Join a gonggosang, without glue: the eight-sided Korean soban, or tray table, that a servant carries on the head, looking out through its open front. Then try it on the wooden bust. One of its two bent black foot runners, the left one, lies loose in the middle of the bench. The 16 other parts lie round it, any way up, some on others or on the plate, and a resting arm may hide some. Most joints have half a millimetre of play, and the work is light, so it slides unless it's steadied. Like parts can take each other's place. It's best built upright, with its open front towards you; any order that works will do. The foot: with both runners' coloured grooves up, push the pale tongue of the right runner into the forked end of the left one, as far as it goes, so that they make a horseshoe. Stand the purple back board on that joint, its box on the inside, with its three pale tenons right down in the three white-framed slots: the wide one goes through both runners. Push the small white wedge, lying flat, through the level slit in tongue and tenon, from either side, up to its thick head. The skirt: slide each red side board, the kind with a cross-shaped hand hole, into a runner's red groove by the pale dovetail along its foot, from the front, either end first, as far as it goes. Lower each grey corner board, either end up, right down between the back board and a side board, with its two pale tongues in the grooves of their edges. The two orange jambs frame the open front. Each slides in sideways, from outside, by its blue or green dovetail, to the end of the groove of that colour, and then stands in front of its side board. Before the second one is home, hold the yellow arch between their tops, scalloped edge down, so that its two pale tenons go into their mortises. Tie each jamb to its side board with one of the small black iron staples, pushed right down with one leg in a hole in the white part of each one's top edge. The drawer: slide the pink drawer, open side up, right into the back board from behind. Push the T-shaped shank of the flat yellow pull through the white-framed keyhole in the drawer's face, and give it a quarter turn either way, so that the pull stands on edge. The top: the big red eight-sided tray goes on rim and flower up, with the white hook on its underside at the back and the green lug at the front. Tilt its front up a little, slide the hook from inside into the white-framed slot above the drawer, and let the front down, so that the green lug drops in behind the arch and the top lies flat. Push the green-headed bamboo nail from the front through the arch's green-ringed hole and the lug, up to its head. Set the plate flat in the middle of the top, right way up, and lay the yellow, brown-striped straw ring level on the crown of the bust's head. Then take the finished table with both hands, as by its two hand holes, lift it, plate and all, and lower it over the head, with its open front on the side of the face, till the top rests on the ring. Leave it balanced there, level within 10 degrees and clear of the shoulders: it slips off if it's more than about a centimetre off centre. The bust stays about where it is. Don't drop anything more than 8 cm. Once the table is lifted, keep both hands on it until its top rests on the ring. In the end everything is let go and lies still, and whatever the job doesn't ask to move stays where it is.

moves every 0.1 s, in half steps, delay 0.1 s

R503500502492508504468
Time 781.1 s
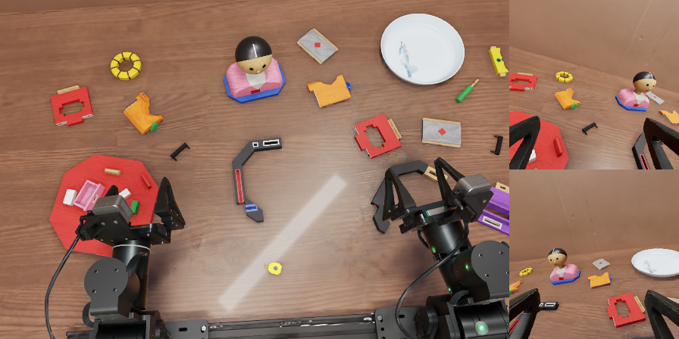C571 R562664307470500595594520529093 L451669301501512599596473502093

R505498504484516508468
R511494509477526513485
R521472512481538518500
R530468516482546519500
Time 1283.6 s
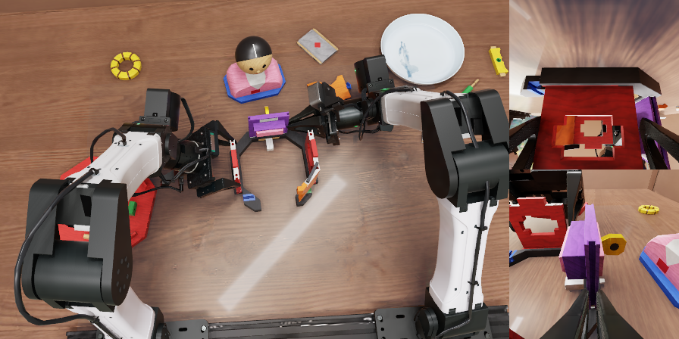C571 R514702344403524491490498599009 L484700324571569512487496599086

L495506503
L495506503
L495506503
L495506503
L495504503
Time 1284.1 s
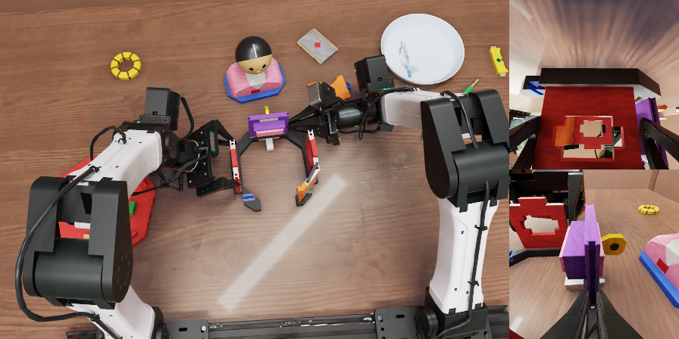C571 R514702344403524491490498599009 L484700324571569511487497599086

L495504503
L496504502
L496502502
L496502502
L496502502
L496502502
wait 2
R506490515504502501514 L499502502502500501507
R515480530509504502514 L499502502502500501507
R517476526509502505511 L499488502504500498500
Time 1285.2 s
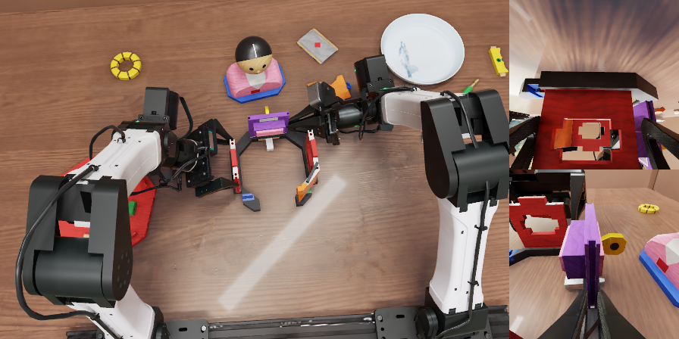C571 R514702345404526491490498600016 L483701324570570512486497599090

R516468518508500512500 L500476503507502495500
R518470509507498513500 L497470500507502495500
R523470510506498512500 L497466498505502497500
R530478511504498514500 L494460498507502495500
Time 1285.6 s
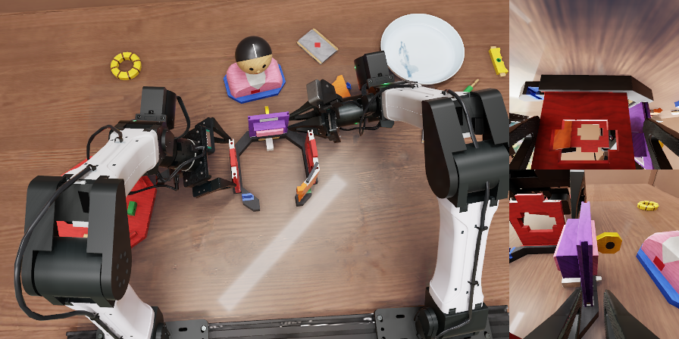C571 R515701345404528491490499600021 L482701325569571512486496599092

R535488510504498514500 L491454498508504496500
R543488511506500515500 L485458496505504497500
R548488513509500515500 L482462494504504495500
R558482495511500506540 L489468494505502494500
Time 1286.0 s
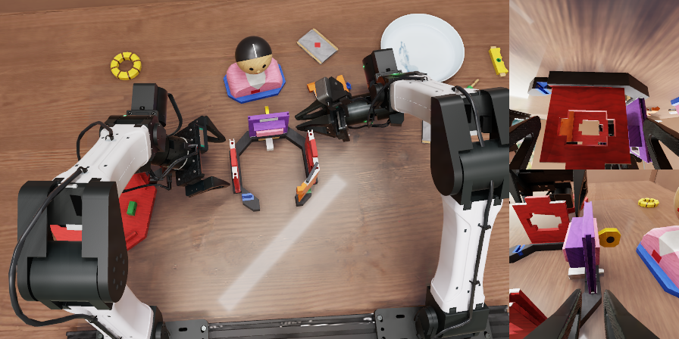C571 R519700345405529489490502599021 L478698324569572511486498599092

R564476477515500497540 L500472497508504493500
R556476475521498493540 L510474497508504493500
R561464472524498486533 L511474499505502494500
R569460468523496480521 L511474499505502494500
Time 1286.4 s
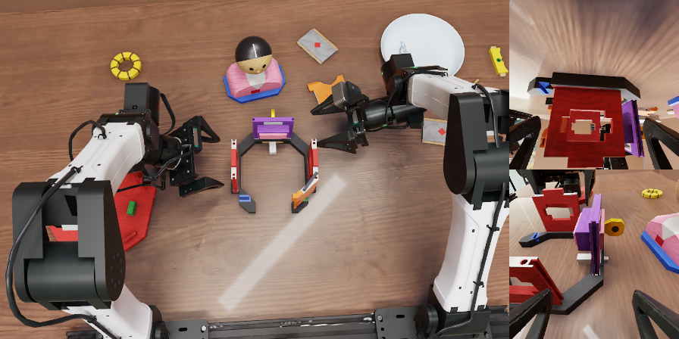C571 R527699342406533489489504599072 L476698324569572511487498599092

R570464474521498481506 L511474499505502494500
R573460492527498476500 L510476497505502494500
R575456498529496470500 L510484497502502494500
R559462503526498477500 L507492498
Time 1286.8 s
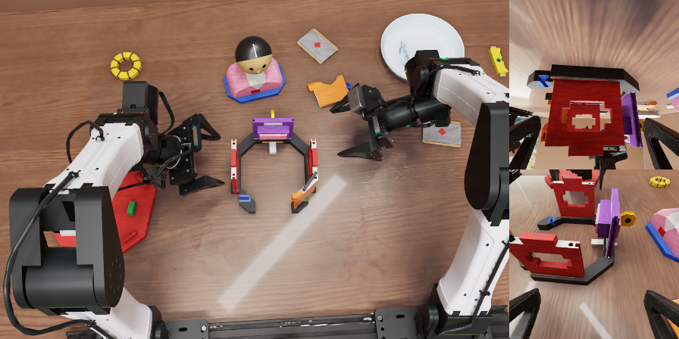C571 R538693336414549489486498599092 L477695324570570512487496599092

R560462512527498473500 L504498498
R561462513522498469500
R559460519521498463500
R552460528522498459500
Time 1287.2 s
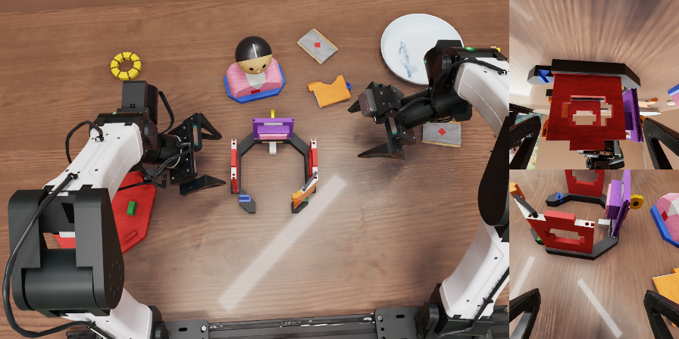C571 R545689335423563490482494598092 L477694324571569512487496599092

R545476536518500458500
R543492542514502457500
R533496549511502457500
R522496556511502457500
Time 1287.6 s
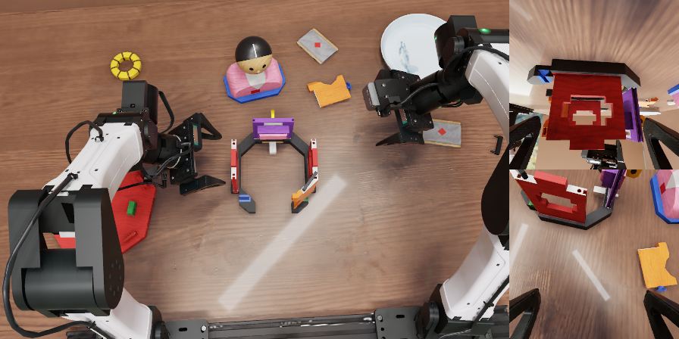C571 R552686340443582495476489597092 L477694324571569512487496599092

R512504566511502457500
R505520571508504458500
R496532576506506457500
R489534581506506457500
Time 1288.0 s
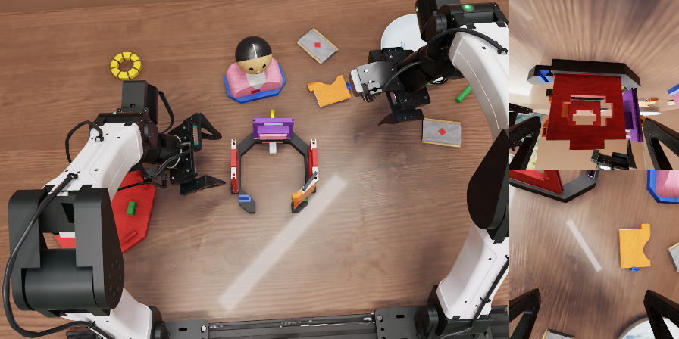C571 R552684350465594502470486594092 L477694324571569512487496599092

R495528557504508470500
R492532558504508472500
R491530559504508475500
R483534566506506477500
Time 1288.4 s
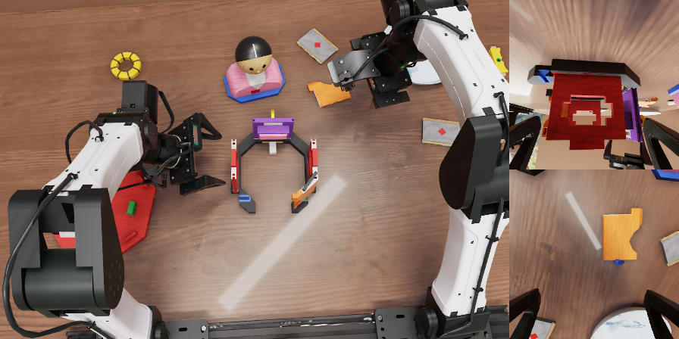C571 R549687360485599506467489594092 L477694324571569512487496599092

R488532541502506484500
R493528535502506488500
R494524533502506491500
R490526535502506491500
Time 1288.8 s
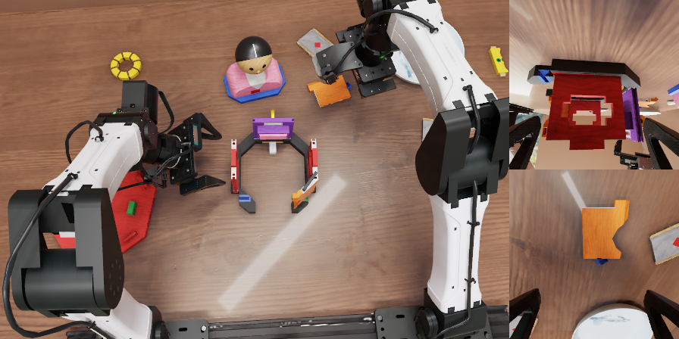C571 R546689366495600509465490593092 L477694324571569512487496599092

R488530528501504493500
R491528518
R497528510
R502528504495506503500
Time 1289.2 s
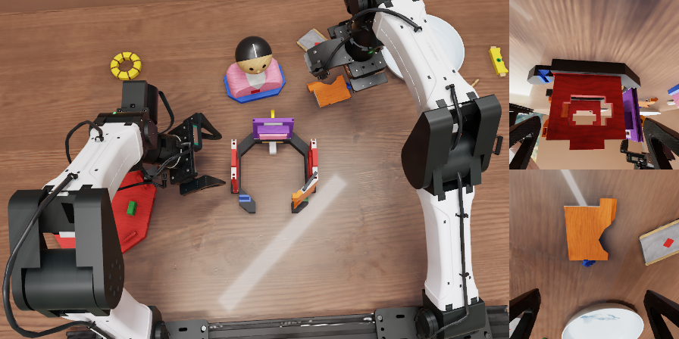C571 R543691370501599512464490593092 L477694324571569512487496599092

R503534500492506504500
R502540497492504504500
R501542496492504504500
R502540494492504504500
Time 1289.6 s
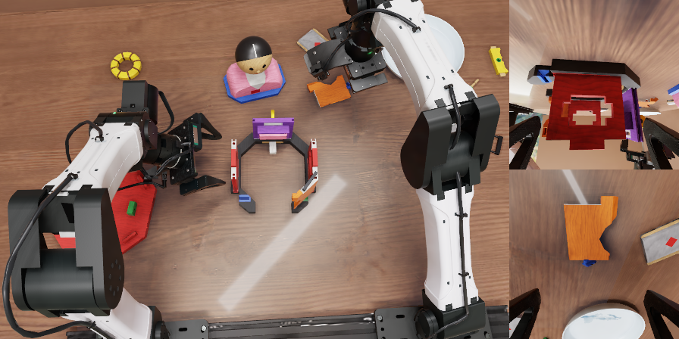C571 R544692370502599511465490593092 L477694324571569512487496599092

R502536494491504505500
R501532496492504504500
R501532496492504504500
R501532496492504504500
R501530496492504507500
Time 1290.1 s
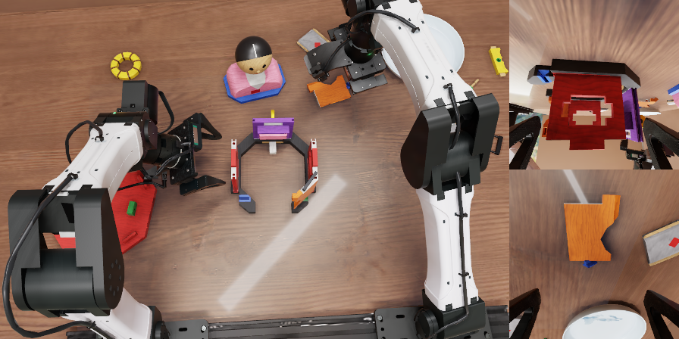C571 R544693370503599511465491593092 L477694324571569512487496599092

R501528496493504505500
R500520497493502505500
R498514496495502503500
R497506498
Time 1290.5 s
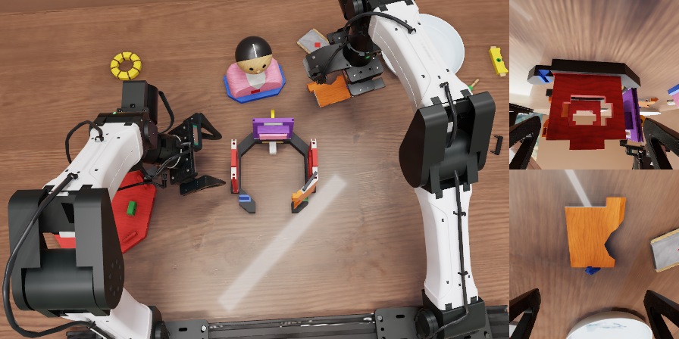C571 R544696369502600508466493594092 L477694324571569512487496599092

R499496502
R500492500
R500492503
R502492504
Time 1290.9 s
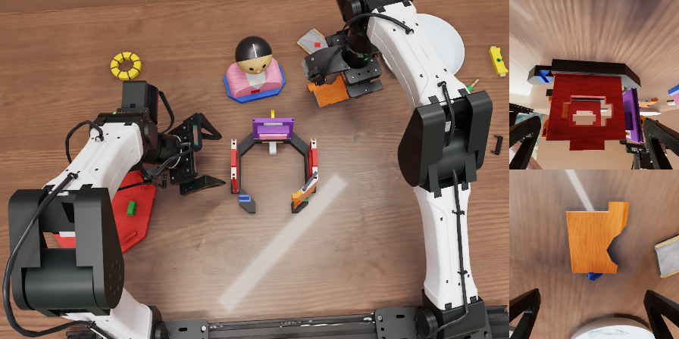C571 R543697369501600507466494594092 L477694324571569512487496599092

R502492504
R501492506
R501492506
R502492504
R502496501
hold
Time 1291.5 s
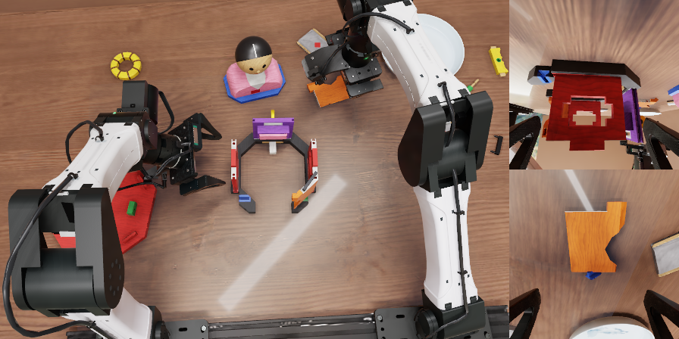C571 R543697369501600507466493594092 L477694324571569512487496599092

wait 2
R502516501502498501500
R502534504
R502534497
R502534491
R501534493
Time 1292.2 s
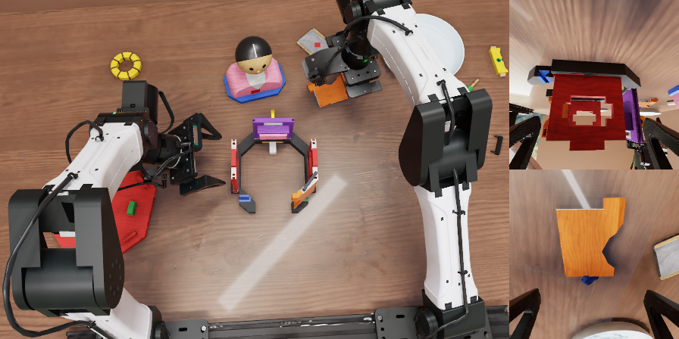C571 R543700371501600509466492594092 L477694324571569512487496599092

R501532493
R501530493
R501532493
R502536491496496499500
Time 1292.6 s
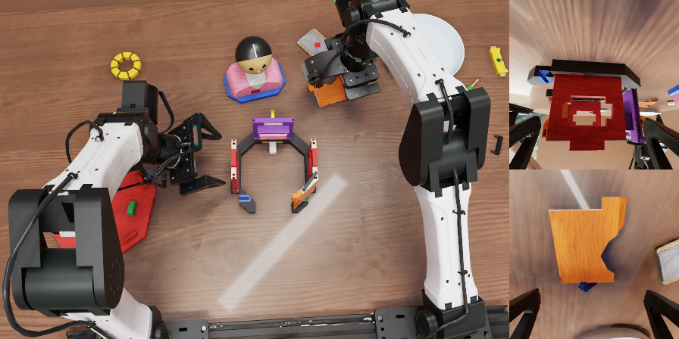C571 R543703371500599510467491594092 L477694324571569512487496599092

R502536488494496498500
R502536488493496499500
R500538490494496498500
R502538488494496498500
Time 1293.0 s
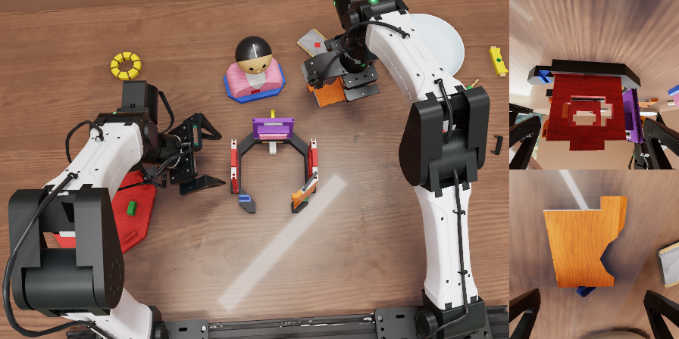C571 R543704372500599511467490594092 L477694324571569512487496599092

R503538487491496498500
R501534486491496498500
R503530487493496499500
R502528488493496499500
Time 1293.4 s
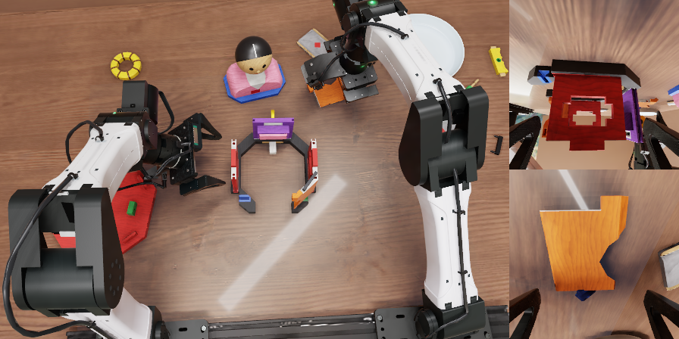C571 R543705372500599511467490594092 L477694324571569512487496599092

R503528487493496499500
R502524488494496498500
R499520492
R500510497
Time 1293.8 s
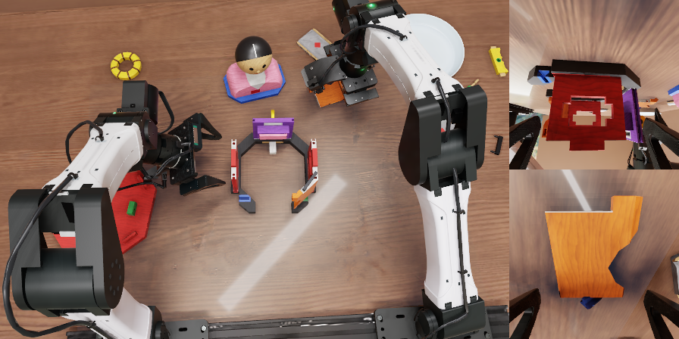C571 R544708371500600508466492594092 L477694324571569512487496599092

hold
hold
hold
R498500499500500500460
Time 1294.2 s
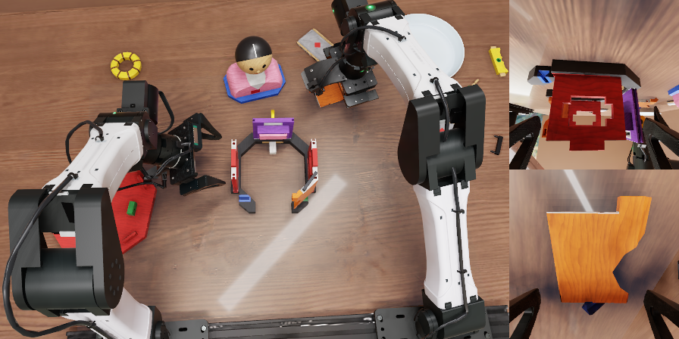C571 R544709370501600508465493593092 L477694324571569512487496599092

R498500499500500500460
R498500499500500500460
R498498499500500500460
R500498500500500500460
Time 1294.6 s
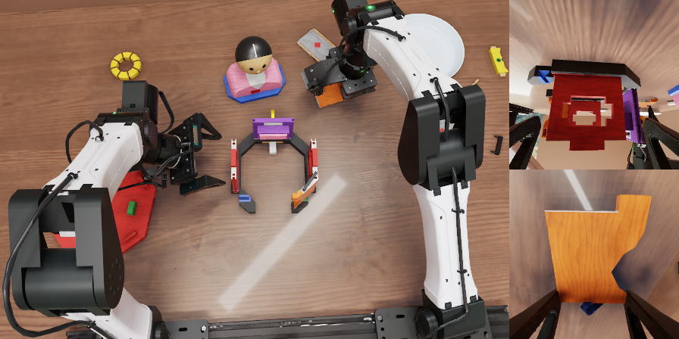C571 R544709370501600508465493593057 L477694324571569512487496599092

R500498500500500500460
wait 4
R497468508504500501490 L491494493507506501500
R496440515509500502490 L481490485514512498500
R495426522513500503490 L480486484517514498500
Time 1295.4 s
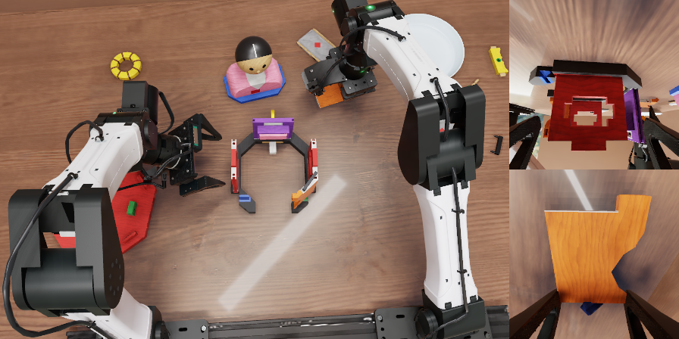C571 R544709370501600506465494593056 L477694323571569511489496599092

R493416528518500504490 L475476477527522496500
R495412522515500504490 L474464469535532495500
R503418502516510512490 L474454469543538494500
R509428489521518522490 L478450473550542491500
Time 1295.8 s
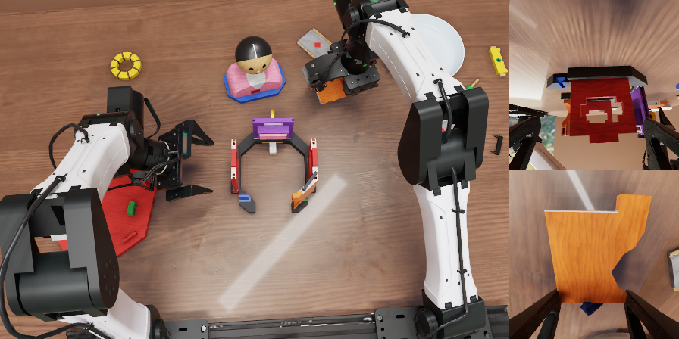C571 R544703370501600507465494593056 L472693319572568509498489599092

R509428456519522531490 L488450480552542493460
R509418438520526536490 L493450489553540491460
R500420446519522533490 L498454499546532493479
R493426441519520533490 L500454503545528492500
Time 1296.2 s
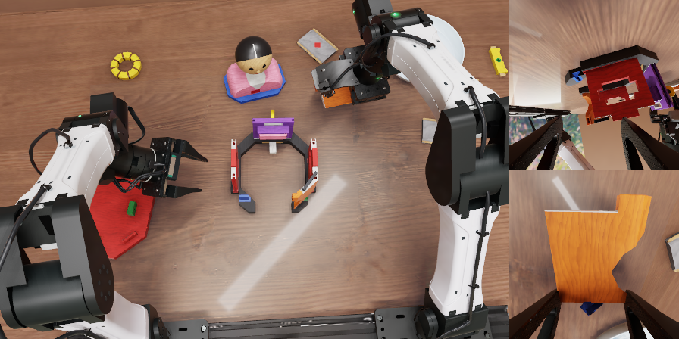C571 R546700364492599514473484595056 L470689315576565505515475596053

R494438434518520535490 L502454501542526492500
R498444425515520535490 L502454501541526494500
R498442425517522536490 L510458503539528493500
R496444425519522538490 L518464504537530491500
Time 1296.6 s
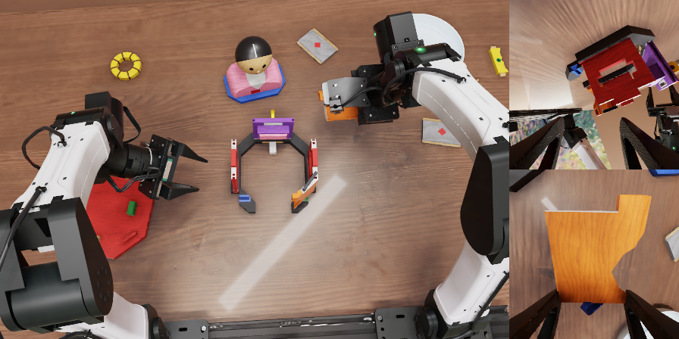C571 R547693350477594524485472595056 L471684314578562504528459587051

R495448429515522535490 L520470503535530492500
R494452427516522541490 L525468504537532491500
R494454427519524543490 L531466506539534490500
R495460445513520536490 L525472507530526491500
